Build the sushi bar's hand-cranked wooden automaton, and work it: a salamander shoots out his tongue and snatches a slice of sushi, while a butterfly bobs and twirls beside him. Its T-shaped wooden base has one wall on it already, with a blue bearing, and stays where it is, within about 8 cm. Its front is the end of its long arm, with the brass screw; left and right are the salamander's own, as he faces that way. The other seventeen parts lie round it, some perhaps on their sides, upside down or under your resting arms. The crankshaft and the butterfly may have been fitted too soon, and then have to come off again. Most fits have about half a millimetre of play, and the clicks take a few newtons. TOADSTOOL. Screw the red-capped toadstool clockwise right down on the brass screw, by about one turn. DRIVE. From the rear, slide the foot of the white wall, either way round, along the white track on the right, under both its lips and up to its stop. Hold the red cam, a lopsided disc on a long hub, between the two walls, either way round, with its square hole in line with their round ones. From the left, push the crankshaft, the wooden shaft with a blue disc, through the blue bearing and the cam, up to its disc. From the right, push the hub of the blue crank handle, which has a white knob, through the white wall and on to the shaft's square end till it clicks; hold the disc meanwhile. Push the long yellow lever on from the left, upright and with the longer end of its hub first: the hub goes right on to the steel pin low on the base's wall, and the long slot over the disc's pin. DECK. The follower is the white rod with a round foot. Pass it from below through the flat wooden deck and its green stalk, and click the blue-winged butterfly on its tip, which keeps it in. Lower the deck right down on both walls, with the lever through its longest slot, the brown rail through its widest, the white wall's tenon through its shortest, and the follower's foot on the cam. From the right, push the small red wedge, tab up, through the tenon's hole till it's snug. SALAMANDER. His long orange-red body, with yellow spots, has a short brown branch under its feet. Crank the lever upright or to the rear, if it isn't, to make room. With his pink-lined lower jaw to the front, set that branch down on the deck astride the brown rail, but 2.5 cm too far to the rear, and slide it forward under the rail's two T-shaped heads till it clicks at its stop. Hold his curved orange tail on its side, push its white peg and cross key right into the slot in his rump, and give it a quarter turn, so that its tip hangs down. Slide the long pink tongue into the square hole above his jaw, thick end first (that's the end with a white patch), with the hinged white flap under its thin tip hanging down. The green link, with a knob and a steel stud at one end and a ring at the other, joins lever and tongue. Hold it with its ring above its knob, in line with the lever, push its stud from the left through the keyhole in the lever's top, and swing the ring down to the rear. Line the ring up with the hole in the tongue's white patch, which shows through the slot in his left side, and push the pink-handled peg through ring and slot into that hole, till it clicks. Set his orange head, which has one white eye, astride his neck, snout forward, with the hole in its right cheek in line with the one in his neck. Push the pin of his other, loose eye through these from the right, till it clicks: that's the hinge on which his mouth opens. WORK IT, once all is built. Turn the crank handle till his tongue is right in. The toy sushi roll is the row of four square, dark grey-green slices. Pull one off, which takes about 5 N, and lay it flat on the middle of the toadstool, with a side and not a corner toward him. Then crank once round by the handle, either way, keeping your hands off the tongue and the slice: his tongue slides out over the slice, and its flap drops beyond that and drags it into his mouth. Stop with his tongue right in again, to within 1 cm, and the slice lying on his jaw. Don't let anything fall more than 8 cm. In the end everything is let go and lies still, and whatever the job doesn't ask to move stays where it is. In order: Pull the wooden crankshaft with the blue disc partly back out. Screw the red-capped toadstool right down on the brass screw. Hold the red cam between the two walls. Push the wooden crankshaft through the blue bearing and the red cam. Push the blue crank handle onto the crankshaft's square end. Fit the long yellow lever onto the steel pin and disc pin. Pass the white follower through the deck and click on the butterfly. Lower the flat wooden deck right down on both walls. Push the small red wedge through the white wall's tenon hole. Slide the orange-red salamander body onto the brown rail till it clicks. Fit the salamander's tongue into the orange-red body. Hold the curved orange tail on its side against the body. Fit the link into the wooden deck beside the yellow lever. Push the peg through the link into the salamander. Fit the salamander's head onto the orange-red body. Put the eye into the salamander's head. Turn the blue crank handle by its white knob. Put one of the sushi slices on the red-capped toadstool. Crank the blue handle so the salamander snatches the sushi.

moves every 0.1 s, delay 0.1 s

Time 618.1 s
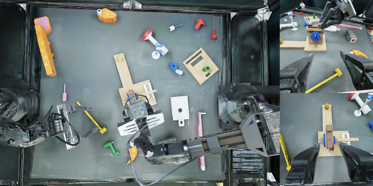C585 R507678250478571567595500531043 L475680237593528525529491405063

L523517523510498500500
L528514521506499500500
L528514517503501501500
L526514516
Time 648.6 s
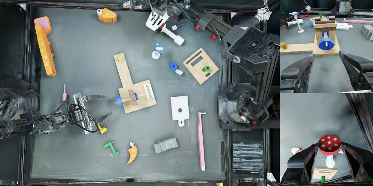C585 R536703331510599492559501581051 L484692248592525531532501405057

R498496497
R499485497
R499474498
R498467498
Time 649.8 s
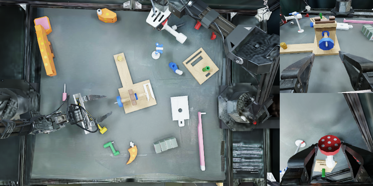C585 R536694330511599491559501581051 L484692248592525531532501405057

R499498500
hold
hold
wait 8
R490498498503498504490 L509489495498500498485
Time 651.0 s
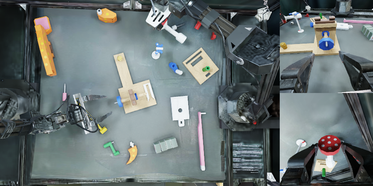C585 R536694330511599491559501581051 L484692248592525531532501405057

R479497496506497509490 L518478489496502495485
R473499492507496511490 L526467485494503492491
R480502491504497507490 L521473488496503494500
R479500490504496508490 L524478484497506497500
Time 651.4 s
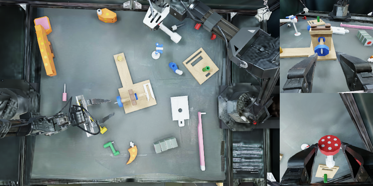C585 R530692330500600498558501581051 L489686244594523527529495404042

R472497487506495510490 L528481478498509500500
R464495485507493512490 L533480474498510501500
R473497487505494509490 L526483482499507500500
R478499488505496509490 L525483479500509502500
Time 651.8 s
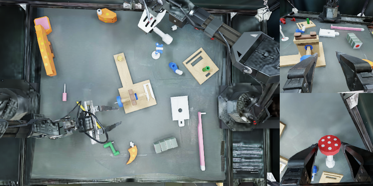C585 R519690326487599506553502585051 L497683236595526516518494402042

R477498489506497512490 L527483475502512504500
R477497490506497512490 L526483475502512503500
R472495484507496513490 L526483475504513504500
R469493482508495515490 L526482474506515505500
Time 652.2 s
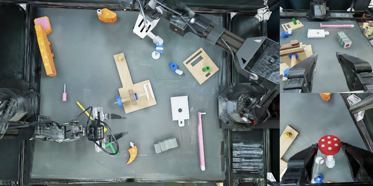C585 R511687324472595513551503586051 L503682226594534502503498400042

R476495485506496511490 L521483481504511503500
R476494484506497512490 L518483483505511503500
R475492483507497515490 L519482481507514504500
R481495487505498512490 L516482486506510502500
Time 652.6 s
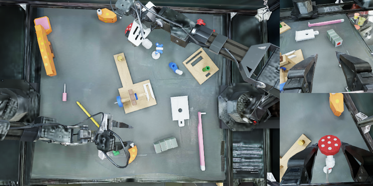C585 R501682319454587520547504588051 L508681218589543489486504401042

R480493482506498513490 L515482488507511503500
R478491479507498515490 L516482486509513504500
R476486476509498519490 L516482487512515505500
R477487474509498520490 L515482490513515506500
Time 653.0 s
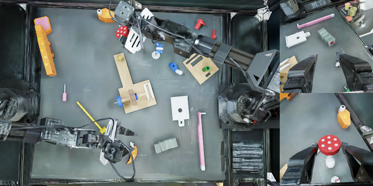C585 R493676312438574526544506590051 L511680212583553480469513406042

R483488476509499520490 L513485494513514507500
R488489477509501520490 L512486497514513507500
R494490479510502520490 L511488502515513507500
R499491479510503519490 L509489504515512507500
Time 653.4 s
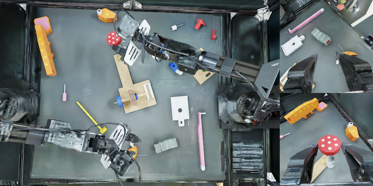C585 R488669304421551534543507590051 L512679209571566475450524417042

R506493480510504518490 L509489509515511508500
R511493481511504518490 L508490512516511508500
R512508486509504513490 L507490516517510508500
R511520491506503508490 L507489519516509508500
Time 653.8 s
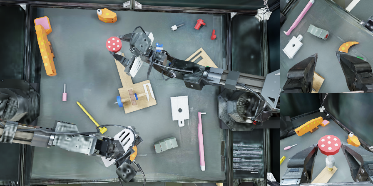C585 R490663298413526542545506589051 L512679211558579480434531432042

R508523495502502503490 L506489522517508509500
R504524498 L505487524517508509500
R502522498499500496490 L504487527517507510500
R502522499499499496490 L503487528517506510500
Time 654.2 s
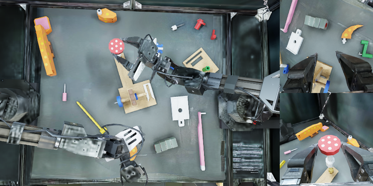C585 R491663297413520545547507588051 L511679218544589491421533448042

R502522498499499496490 L502485531517505510500
R502522498500500496490 L501484532517505511500
R502516500500500497490 L499482534516504512500
R501509500 L499481536516503512500
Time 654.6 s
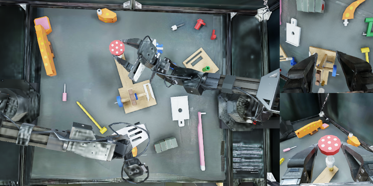C585 R491667297413522544547506588051 L509677227528596507412529462042

R500504499 L497479537516501512500
R500503499 L496478537517500513500
L494476536516499513500
L493474536516499514500
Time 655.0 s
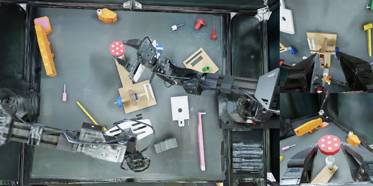C585 R492669297413523544546506588051 L505673238510596526406518470042

L493474535515497514500
L492474533515496514500
L501489524512496513500
L509502515509497510500
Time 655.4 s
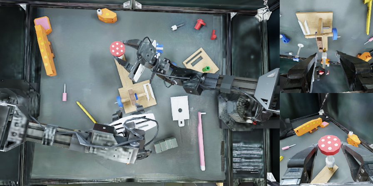C585 R492669297413523544546506588051 L503669248491590543404504471042

L511506509506497507500
L509504508503498502500
L506502508
L505502508
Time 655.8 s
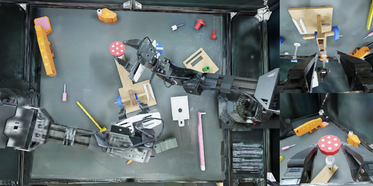C585 R492669297413523544546506588051 L505674249484587547405498470042

L504502509
L502502508
L502501508501498500500
L502502508
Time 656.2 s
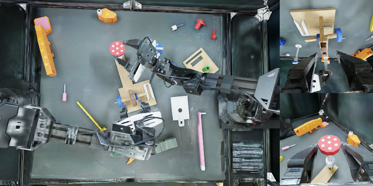C585 R492669297413523544546506588051 L506677249484587547404498471042

L502501508
L502496507
L501495508
L501494507
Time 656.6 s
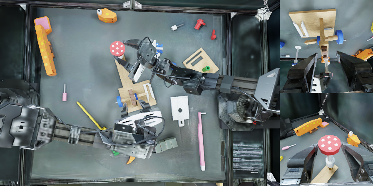C585 R492669297413523544546506588051 L506679250484586548404498471042

L500494506
L500494507
L500493506
L501493505
L500494504
